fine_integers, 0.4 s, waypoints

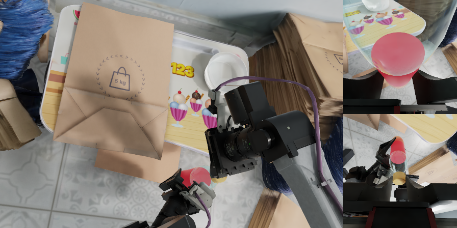R 220 -172 410, 3 -1 -100, 17 -99 2, 34. L 219 -171 231, 74 -65 -18, -66 -75 -2, 62. Camera 146 196 1104, 26 -34 -90, -8 -94 33
22033,-17162,40976,31147,2660,454,3412,21895,-17083,23067,19799,-7749,16662,6203

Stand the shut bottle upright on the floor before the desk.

22151,-17199,40914,31258,-530,371,0,21923,-17081,23072,19815,-7637,16626,2075
